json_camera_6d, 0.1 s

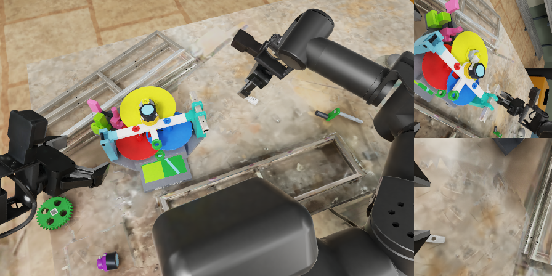R 122 -160 971, -38 31 87, 44 -76 47, 54. L -237 28 626, 43 -30 85, 85 46 -27, 106. Camera 877, 0 -52 -86
{"right": {"position": [0.122, -0.160, 0.971], "rotation": [-0.813, -0.563, -0.153, 0.441, -0.765, 0.470], "gripper": 0.054}, "left": {"position": [-0.237, 0.028, 0.626], "rotation": [0.309, -0.839, -0.448, 0.847, 0.457, -0.270], "gripper": 0.106}}

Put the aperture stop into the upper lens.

{"right": {"position": [0.141, -0.158, 0.994], "rotation": [-0.784, -0.609, -0.125, 0.501, -0.738, 0.453], "gripper": 0.055}, "left": {"position": [-0.237, 0.028, 0.626], "rotation": [0.310, -0.839, -0.448, 0.847, 0.457, -0.270], "gripper": 0.107}}
